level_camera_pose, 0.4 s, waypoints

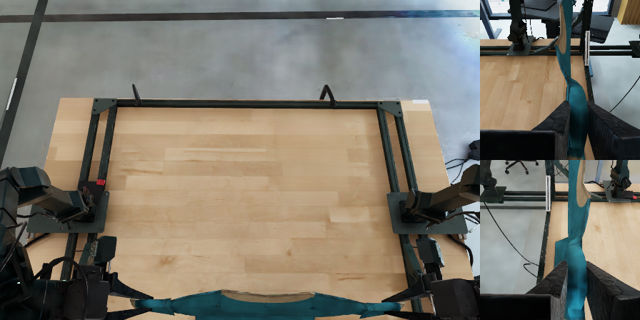R 251 636 41, -84 55 -4, -3 2 100, 12. L -137 633 45, 88 48 1, 0 2 -100, 12. Camera 1051, 2 91 42, 100 -2 0
R563659260416555496497502600012 L466658261588548501500502400012

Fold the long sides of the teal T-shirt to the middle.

R563659260416555496497502600000 L466658261588548501500502400000
